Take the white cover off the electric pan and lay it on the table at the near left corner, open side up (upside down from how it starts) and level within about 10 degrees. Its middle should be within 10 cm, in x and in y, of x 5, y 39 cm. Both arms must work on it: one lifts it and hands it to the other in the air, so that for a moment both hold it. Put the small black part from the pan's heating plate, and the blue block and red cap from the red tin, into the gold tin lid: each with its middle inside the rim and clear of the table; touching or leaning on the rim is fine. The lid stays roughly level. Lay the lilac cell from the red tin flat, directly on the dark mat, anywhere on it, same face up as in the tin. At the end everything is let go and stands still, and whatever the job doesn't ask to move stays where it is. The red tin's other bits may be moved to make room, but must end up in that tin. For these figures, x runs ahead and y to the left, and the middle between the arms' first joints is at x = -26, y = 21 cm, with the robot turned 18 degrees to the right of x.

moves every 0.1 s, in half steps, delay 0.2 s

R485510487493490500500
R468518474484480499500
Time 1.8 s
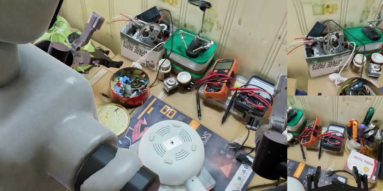C552 R581682372529561574593500463071e515662262 L473712457561558555568498427071e376672365

R450528458475470497500
R437536447469462496500
R431542439466458495500
R429544436465456497500
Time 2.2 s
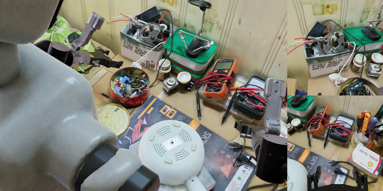C552 R573686366518570569598496479071e520654255 L473712457561558555568498427071e376672365

R427544435465456497500
R427544435465456497500
R426544436463456498500e552412488
R427542437463454498500e554416502
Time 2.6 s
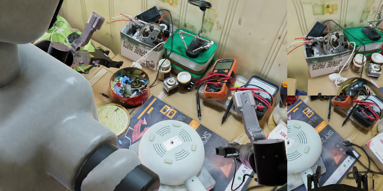C552 R558695353500585553599492512071e529638245 L473712457561558555568498427071e376672365

R429546443467458500500
R434552450470462497500
R455562477482474499500
R473570501493488500500
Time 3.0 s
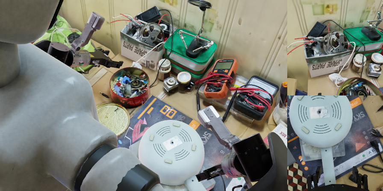C552 R544704341488595529591498542071e538625246 L473712457561558555568498427071e376672365

R490542510
R494510509
R502500503
R500500500
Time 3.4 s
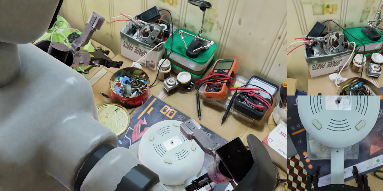C552 R539715339486597522587501550071e541627250 L473712457561558555568498427071e376672365

hold
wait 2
R496528508500500500487
R493556513500500500487
R486564518501500502492
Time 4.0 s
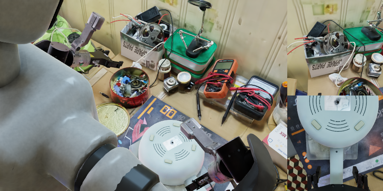C552 R539716340487597522586500550069e540628250 L473712457561558555568498427071e376672365

R489560518
R491552514
R491544512
R496524508500500500460
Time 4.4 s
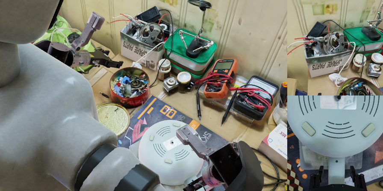C552 R537728343487597522586500550059e538637253 L473712457561558555568498427071e376672365

R498506504500500500460
R501500502500500500460
R498500501500500500460
R498500501500500500460
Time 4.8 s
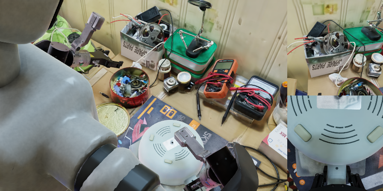C552 R537732344487597522586500550041e537641255 L473712457561558555568498427071e376672365

R498500501500500500460
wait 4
R500478500 L500492493502508499500
R500454500 L498484484505518496500
R503428500 L495474476509526496500
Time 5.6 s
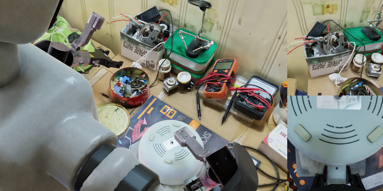C552 R536732344487597522587501550041e537640255 L473712457561557554567498426071e375672365

R503416500 L491468472509532496500
R502400503 L490462467511538494500
R501390504503498500490 L489460466512540493500
R485394524518494507490 L488462464514540495500
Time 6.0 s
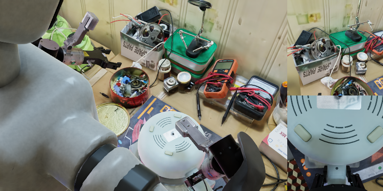C552 R536717344486597522587501550041e540633253 L474705451574551543550499413071e366667369

R470404540528490511490 L488462464514540495500
R452424552537486519490 L491460464512542493500
R443438564545484523490 L489462466511542494500
R438444564547484525490 L489464468512540496500
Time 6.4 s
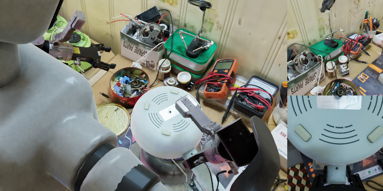C552 R531696351478591536584499555041e540626249 L473696442587543522521506403071e355659375

R438442564547484525490 L490460470512538493500
R440446566548484526490 L491458469514540492500
R439450569548484526490 L491460469512540493500
R440458566548484526490 L493458470512540493500
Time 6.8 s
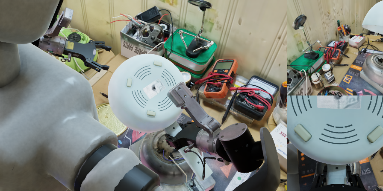C552 R518684364457568559577493564041e534634247 L471688433593538497491514401071e351653383

R438462564549484525490 L493460468512540493500
R440468563548484526490 L493460468512540493500
R440472563549484528490 L495458466512540493500
R442472562548484526490 L496458468514540492500
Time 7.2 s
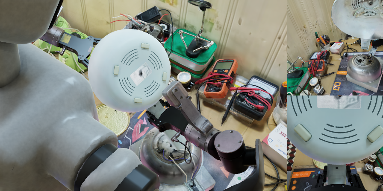C552 R505676378439535571570483569041e527648254 L470679425590534472463523410071e351650391

R442474562547484525490 L496460468513540490500e512470556
R450474556543486523490 L515474461510532493500e516474553
R455478550537488522490 L530494454509526498500
R468482540531490517490 L542504453506516498500
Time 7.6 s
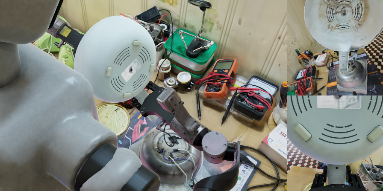C552 R492670390427498568566471569041e519663268 L469671417581531450441533426071e355647399

R474486532522492513490e504512558 L550508460502506496500e523504517
R489490518512496506490e513500527 L529506475e509494516
R498498507 L506502491
hold
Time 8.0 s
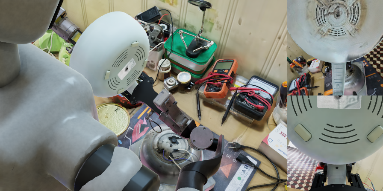C552 R485667397424477561565465567041e516669281 L477672409576532444436536433071e359648404

hold
hold
hold
L520510480500500500488
L541520461500500500488
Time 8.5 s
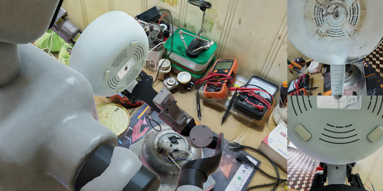C552 R485667397424476560564464567041e517668282 L477673409576532443435536433071e360647404

L549520452497502500492
L548516458e526518505
L542514466e522512506
L535514471
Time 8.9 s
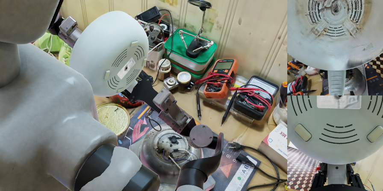C552 R485667397424476560565464567041e517668282 L485676402576532443435536433059e363651403

L522506483500500500460
L508500494500500500460
L502500499502500499460
L502500499500500500460
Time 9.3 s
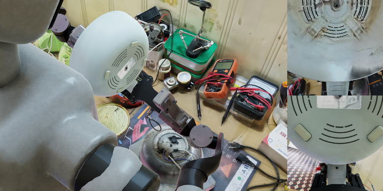C552 R485667397424476560565464567041e517668282 L490679398576532443435535433044e367653404

L500500500500500500460
L500500500500500500460
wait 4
R500500500500500500518
R500500500500500500518
R500500500500500500516
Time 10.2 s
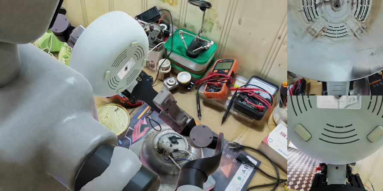C552 R485667397424476560564464567042e517668282 L491679398576532443435536433041e367653404

hold
hold
hold
hold
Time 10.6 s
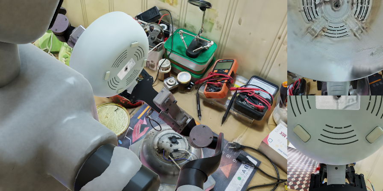C552 R485667397424476560565464567058e517668282 L490679398576532443435536433041e366653404

R524510479 L480500520
R550518460 L458500540503500500490
R565532450489500486500 L439512562516502511490
R564536449481500475500e573444447 L434518565527506519490
R550532460475498461500e581432451 L434516568538508524490
R531532471471494452500 L435516567546510528490e473428538
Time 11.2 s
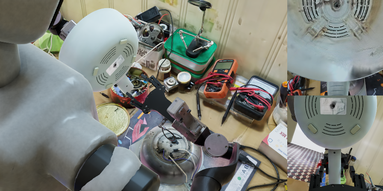C552 R495671390423483561563463569058e523664277 L481680405573539444431537437041e362648406

R521522479470492450500 L434516565547512529490e475424537
R525520481470494450500 L431518565549512531490
R528518481472494451500 L430518563549512531490
R525520481471494452500e551442501 L433518561547512529490
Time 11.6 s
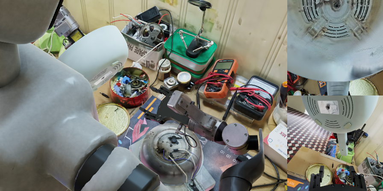C552 R502678384422523558547462580058e536652270 L468685418557569456419539455041e358635412

R524522479471494452500e550444512 L431530558547512529490
R527522479471492449500 L427540553546512530490e482452506
R525520481470492450500 L423556544544512532490e481456502
R522516483471492452500 L421566545546512530490
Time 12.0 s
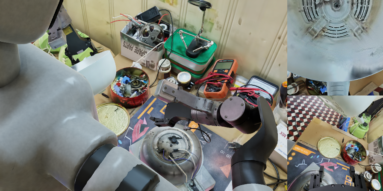C552 R509683379436562545531467589058e545641271 L453691431537591481408532476041e355628414

R521516484472492453500e534468555 L421574538546512530490
R520516487472492453500e534466565 L417578530544512532490
R528518484471492449500 L424576523537512529490
R522516486471492452500 L430572521533510527490
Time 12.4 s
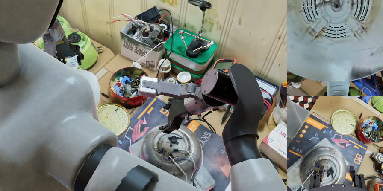C552 R515689375461589525518481597058e552635280 L437705442515598514402516492041e352623414

R525532486473492455484 L454580510521506517490
R527546489477494460484 L474590499509504508490
R516564491486496478460 L486576498
R508574497494496489468 L489560496
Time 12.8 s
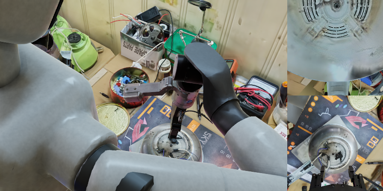C552 R520695371492600504511497599049e558623296 L426720446502594534400502501041e352627412

R501550494498498497480e500492520 L494540499
R494520492496500501495e505474516 L496530501
R506498501 L498516501
L497508500
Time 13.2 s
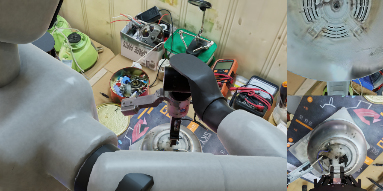C552 R521706370499600500509501600014e559621303 L425731446501594535400500501041e354632411

L498504497
L498504497
L498504497
L498504497
L498502497
L498502497
L498502497
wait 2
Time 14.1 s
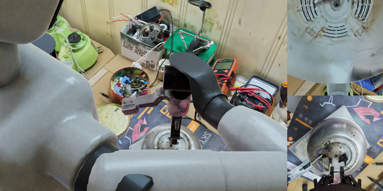C552 R521706371500600499509501600013e559619304 L425732446501594535400500501041e354633411

hold
hold
R514518512498496501500 L498498501500500500522
R527534525494494502500 L498498501500500500522
R532542529491496502500 L500496503501500502519
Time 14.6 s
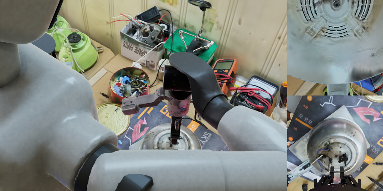C552 R522706371500600499508501600013e559619305 L425732446501594535400500501042e354633411

R529544525490494503500e492490549 L501496504501500502505
R518540514494496502500e495484539 L505474496
R518532511 L506450488
R506530501 L511432512
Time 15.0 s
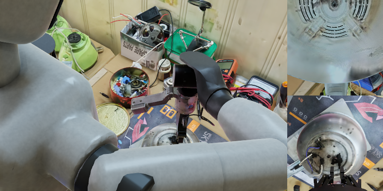C552 R528715377498600493504507600013e557620312 L424731445500594534400499501062e354632411

R500530497 L520428533
R498522497e498494514 L524430547
R499512498e499486516 L524436547
R499506498497498500493 L514460532
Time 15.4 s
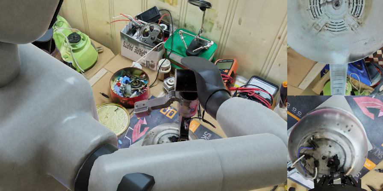C552 R528720377498600493505507600013e556620314 L427720447499594534400499501062e353629412

R499504498498498501494 L505484516
R499504496 L499498506
R499502496 L498498504
R499502496 L498498504e501492504
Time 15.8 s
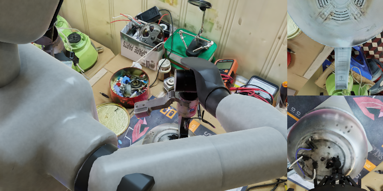C552 R528721377498600493504507600005e556619316 L429714451500594534400500501062e354627414

R499502496
R499502496500500500506 L500498503
R499502496
hold
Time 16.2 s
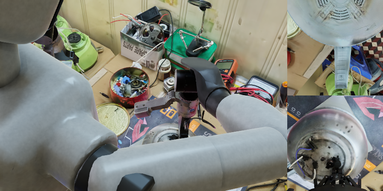C552 R528721377498600493504507600005e556619316 L429713452500594535400500501062e354627414

hold
hold
hold
hold
R493470500
